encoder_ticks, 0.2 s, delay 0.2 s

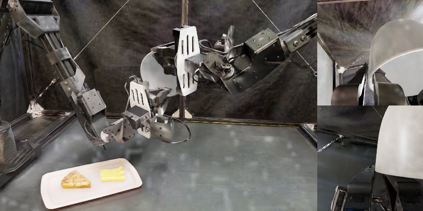R joints 9 12 23 60 -66 33, 97 49 302, 69 71 12, 22 -5 -97, 6. L joints -7 28 36 120 89 -62, 132 27 195, 79 -58 21, -23 4 97, 5. Camera -573 -47 392, 94 13 -31, 14 -99 0
2151,2188,2308,2733,1301,2425,6,1964,2362,2454,3417,3058,1347,5

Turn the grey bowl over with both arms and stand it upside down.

2156,2213,2332,2675,1249,2411,0,1994,2423,2443,3484,3134,1334,0
